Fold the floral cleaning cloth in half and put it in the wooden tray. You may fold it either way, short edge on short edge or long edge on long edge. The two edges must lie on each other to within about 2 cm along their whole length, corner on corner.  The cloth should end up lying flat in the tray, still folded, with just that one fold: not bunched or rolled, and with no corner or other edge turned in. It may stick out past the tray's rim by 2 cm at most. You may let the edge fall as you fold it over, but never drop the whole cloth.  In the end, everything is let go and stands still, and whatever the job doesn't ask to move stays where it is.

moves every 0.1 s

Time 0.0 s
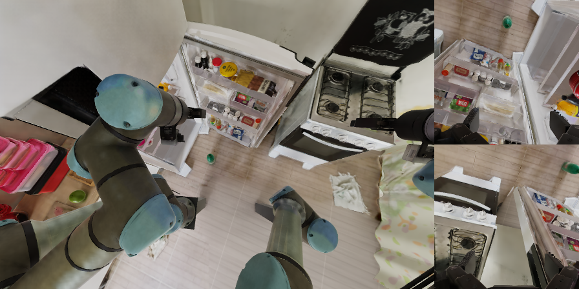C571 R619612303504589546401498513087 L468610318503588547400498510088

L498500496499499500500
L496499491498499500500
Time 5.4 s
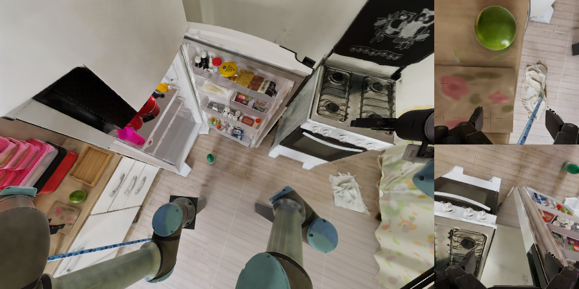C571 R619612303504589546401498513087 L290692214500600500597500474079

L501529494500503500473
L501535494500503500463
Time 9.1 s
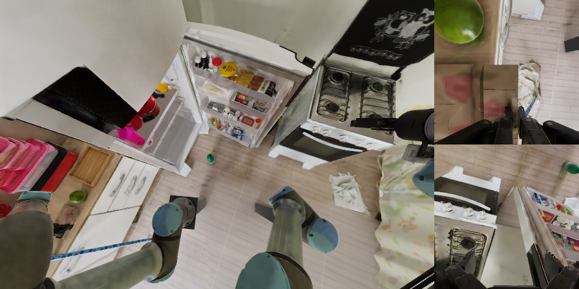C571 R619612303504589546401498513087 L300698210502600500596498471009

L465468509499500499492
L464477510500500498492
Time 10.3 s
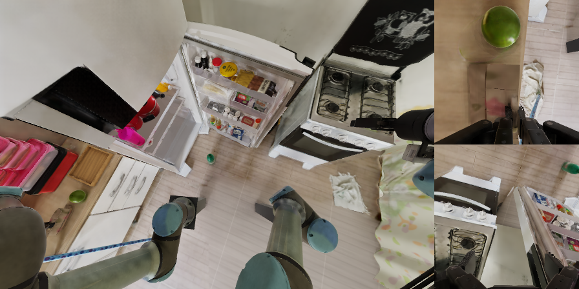C571 R619612303504589546401498513087 L286688214504600499596496471009

hold
hold
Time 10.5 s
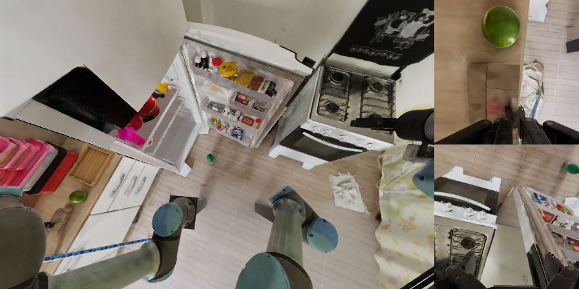C571 R619612303504589546401498513087 L286688214504600499596496471009

hold
hold
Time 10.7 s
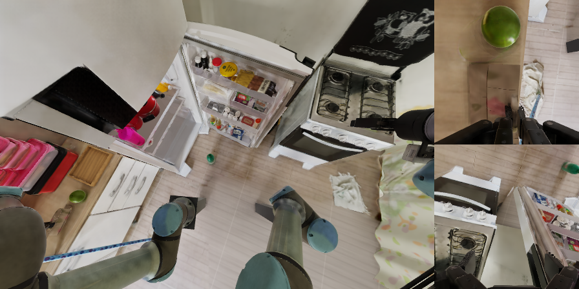C571 R619612303504589546401498513087 L286688214504600499596496471009

hold
hold
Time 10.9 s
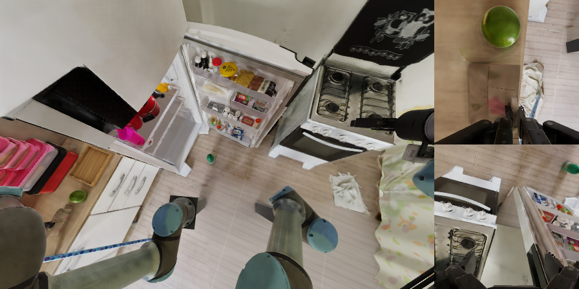C571 R619612303504589546401498513087 L286688214504600499596496471009

hold
hold
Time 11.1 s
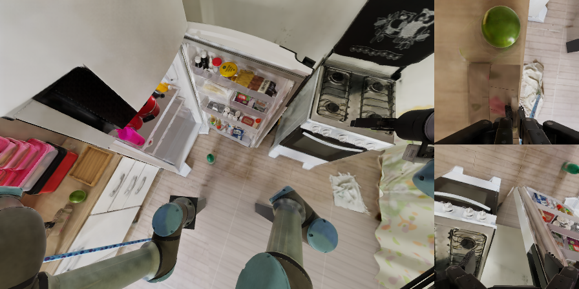C571 R619612303504589546401498513087 L286688214504600499596496471009

hold
hold
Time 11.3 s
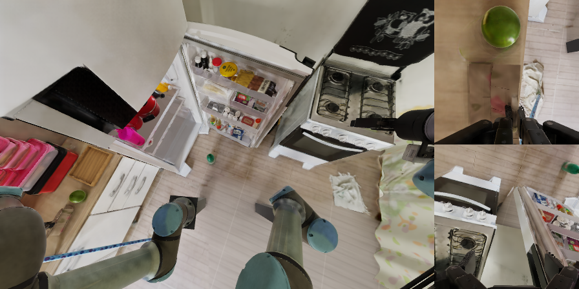C571 R619612303504589546401498513087 L286688214504600499596496471009

hold
hold
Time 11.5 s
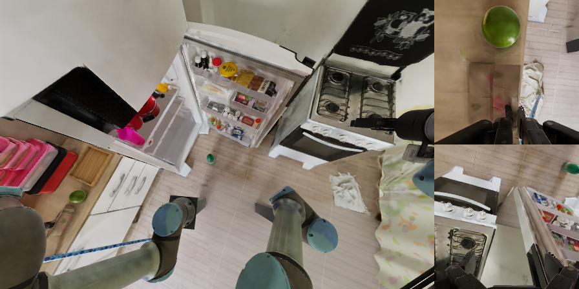C571 R619612303504589546401498513087 L286688214504600499596496471009

hold
hold
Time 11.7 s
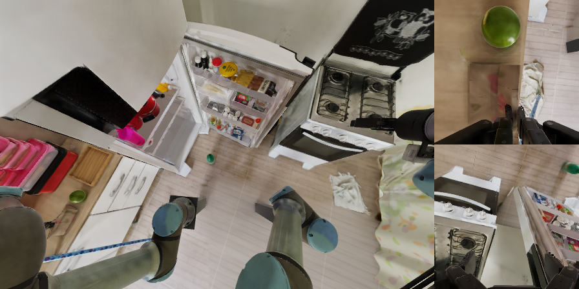C571 R619612303504589546401498513087 L286688214504600499596496471009

hold
hold
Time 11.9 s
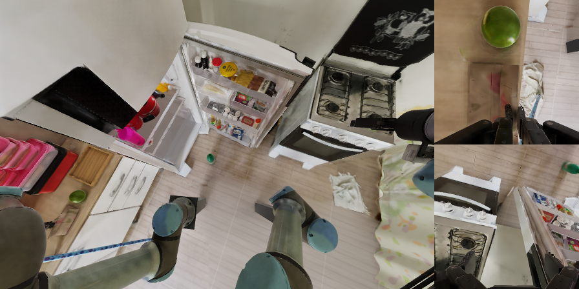C571 R619612303504589546401498513087 L286688214504600499596496471009

hold
hold
L496500501
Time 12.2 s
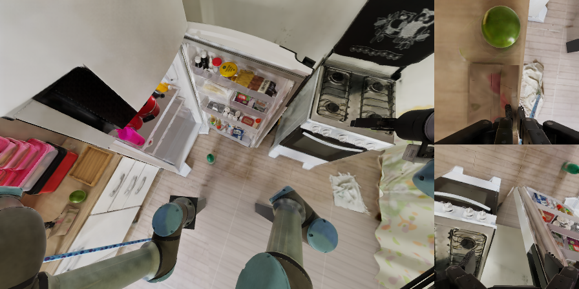C571 R619612303504589546401498513087 L286688214504600499596496471009

L491501502499500499492
L480506506
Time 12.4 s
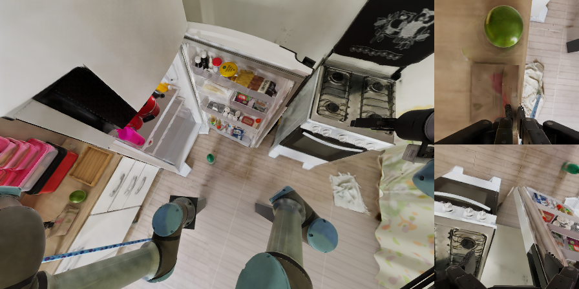C571 R619612303504589546401498513087 L284688214505600499596495471009

L471512509499500498492
L466521511
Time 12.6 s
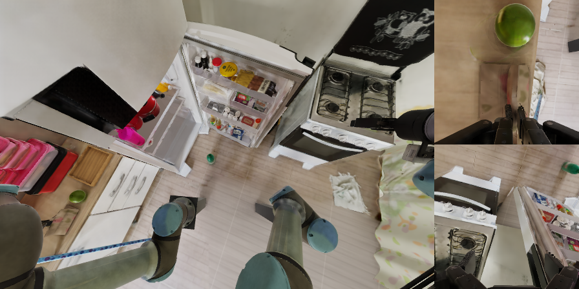C571 R619612303504589546401498513087 L278691216505600498596494471009

L466526510500500498492
L474527508
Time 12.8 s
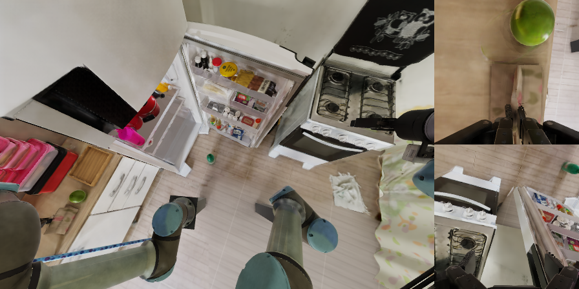C571 R619612303504589546401498513087 L272696218507600498596493471009

L480524506500500498492
L489522505
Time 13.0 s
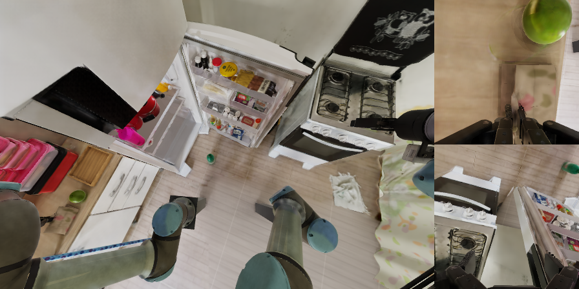C571 R619612303504589546401498513087 L269700219508600498595492471009

L491521504
L494517503
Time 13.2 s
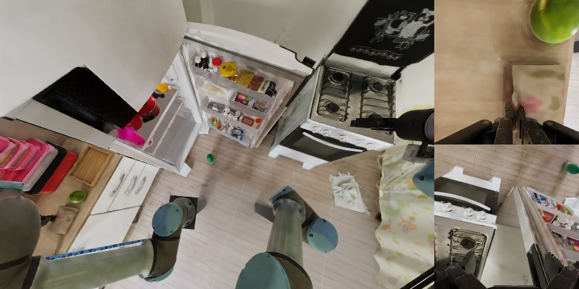C571 R619612303504589546401498513087 L268703219508600498595492471009

L494514502
L497510502500500501523
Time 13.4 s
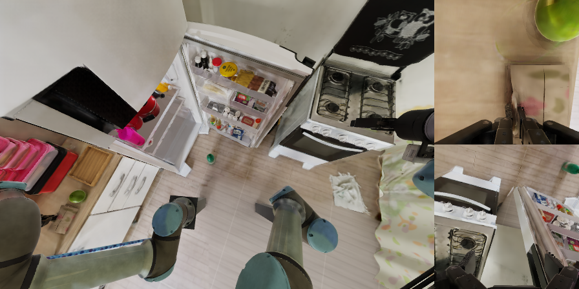C571 R619612303504589546401498513087 L267706219508600498595492471009

L498510502500500502523
L500510501501500504523
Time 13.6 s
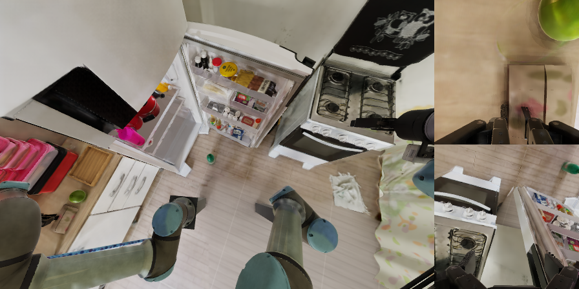C571 R619612303504589546401498513087 L266707220506600498596493471026

L500511500501501505512
L501511500501501505500
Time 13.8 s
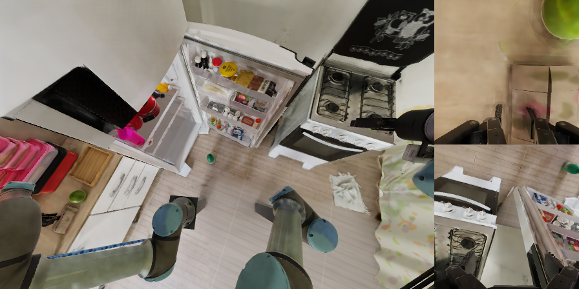C571 R619612303504589546401498513087 L266709220503600499596497471032

L501510500501500504500
L502508500
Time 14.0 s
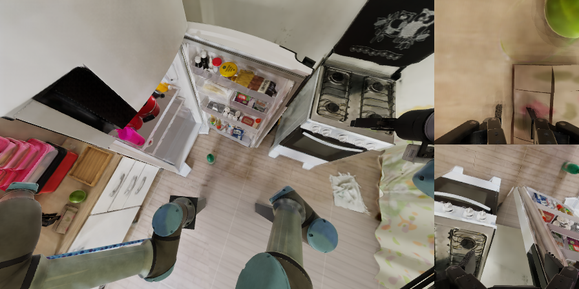C571 R619612303504589546401498513087 L265710220500600500596500471032

L504507500
L505506499
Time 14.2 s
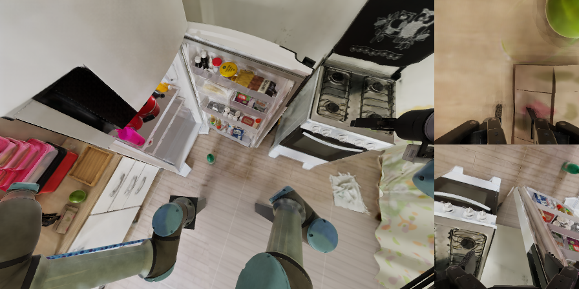C571 R619612303504589546401498513087 L265710220499600500596501471032

L505506499
L505506499
L505506499
L505506499
L505506499
L504506499
L504506499
L505506499
L505506499
L505506499
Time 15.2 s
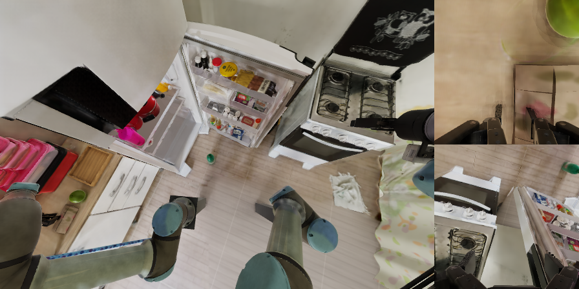C571 R619612303504589546401498513087 L265710220499600500596501471032

L505506499500500499469
L505506499500500499469
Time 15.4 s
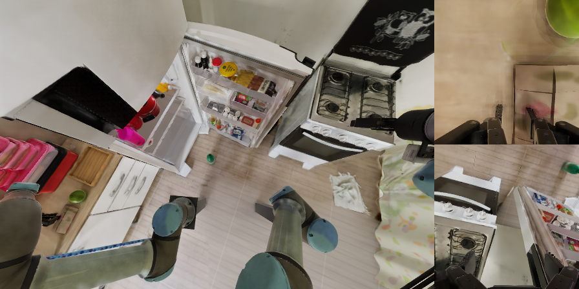C571 R619612303504589546401498513087 L266710220499600500596501471023

L504506499500500499469
L503503500500500499486
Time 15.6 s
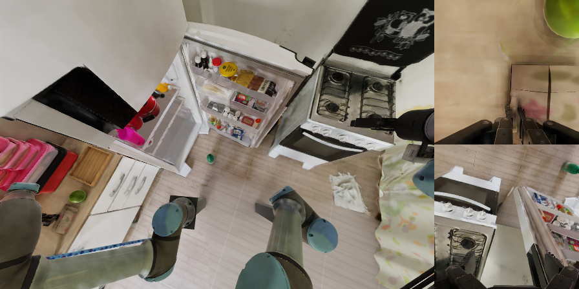C571 R619612303504589546401498513087 L266710220499600500596501471009

L503503500500500499492
L503501500500500499492
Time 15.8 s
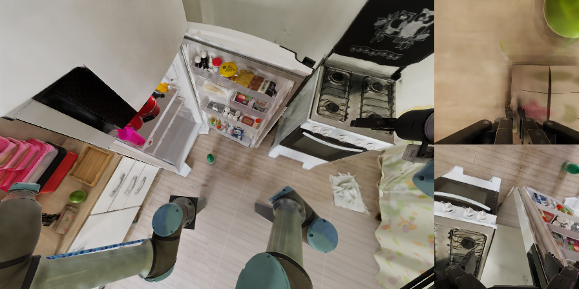C571 R619612303504589546401498513087 L266710220500600500596500471009

L502501500500500500492
hold
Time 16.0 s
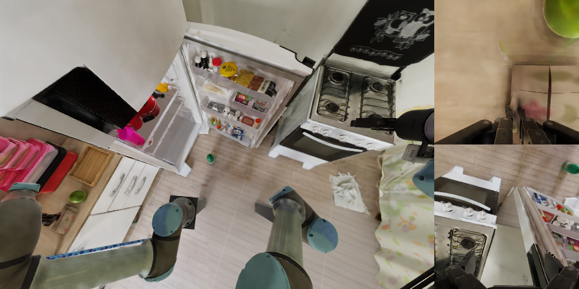C571 R619612303504589546401498513087 L266710220500600500596500471009

hold
hold
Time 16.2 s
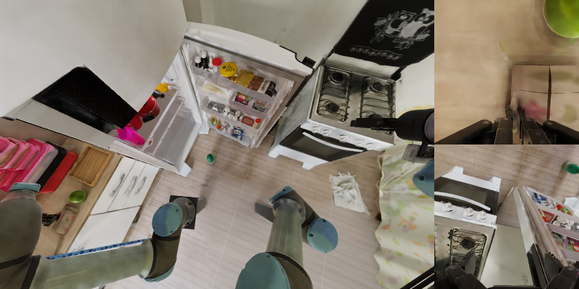C571 R619612303504589546401498513087 L266710220499600500596501471009

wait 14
L503497500
L504494499
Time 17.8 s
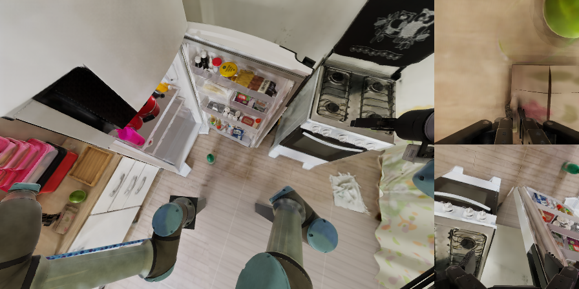C571 R619612303504589546401498513087 L267710220500600500596501471009

L506485499
L506479498
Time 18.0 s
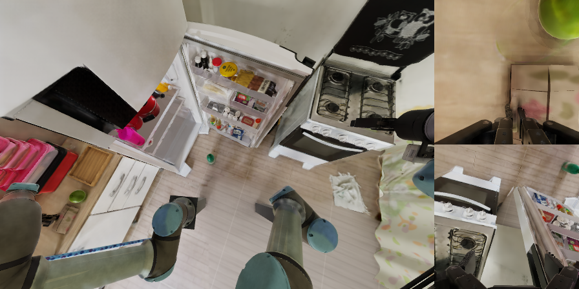C571 R619612303504589546401498513087 L267708219500600500596500471009

L506479498
L505485498
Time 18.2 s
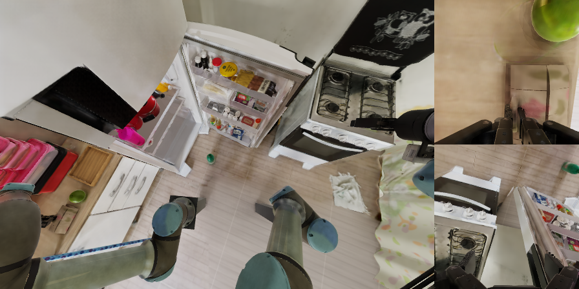C571 R619612303504589546401498513087 L268704219500600500596500471009

L503492500
L501496500
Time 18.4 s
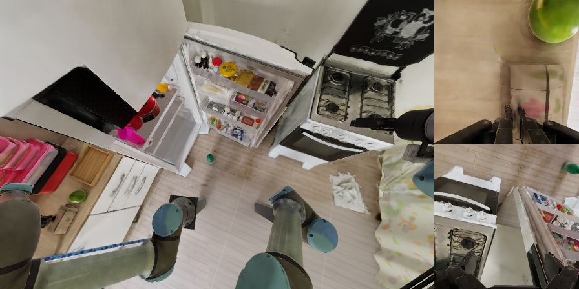C571 R619612303504589546401498513087 L269703219500600500596500471009

hold
hold
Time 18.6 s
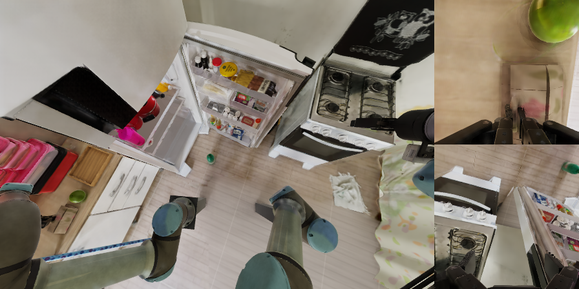C571 R619612303504589546401498513087 L269703219500600500596500471009

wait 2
L499502501499501498492
L498504501498501496492
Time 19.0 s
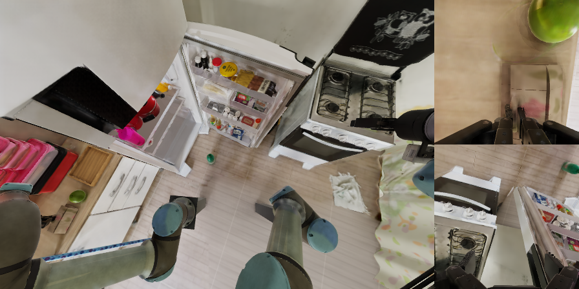C571 R619612303504589546401498513087 L269703219501600500596499471009

L496511502497500491492
L495517502497500488492
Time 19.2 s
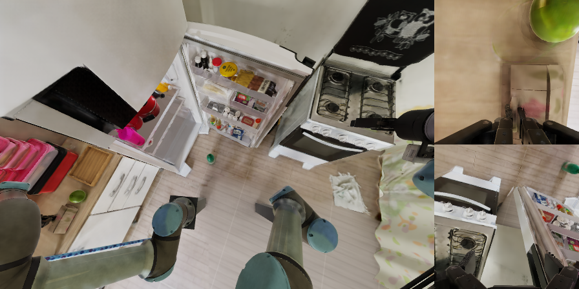C571 R619612303504589546401498513087 L268705219507600498595493471009

L494516502497500489492
L496512502498500493492
